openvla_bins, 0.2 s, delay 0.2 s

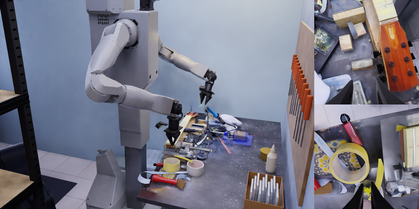R 86 215 1664, -4 94 35, 51 -28 81, 10. L 345 -12 2224, -30 95 -12, -83 -19 53, 30. Base. Camera 912, 0 -94 -34

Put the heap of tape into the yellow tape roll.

115 152 121 124 123 130 14 128 128 128 128 128 128 85 128 128 128
